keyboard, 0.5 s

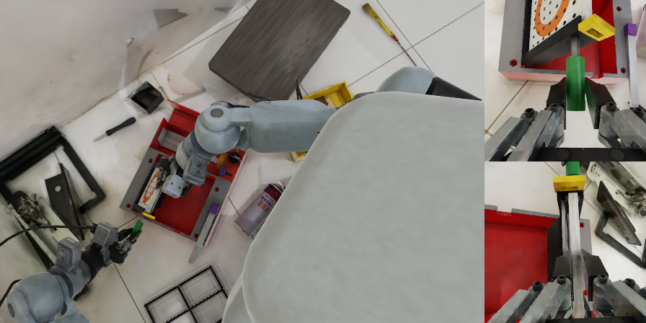R -216 1002 136, -57 77 -30, -82 -46 35, 11. L -274 1016 25, 39 80 45, 90 -23 -37, 19. Camera 1200, 0 98 20, 100 0 0

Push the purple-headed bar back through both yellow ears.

R> r1 s1 j1 z9 L> x19
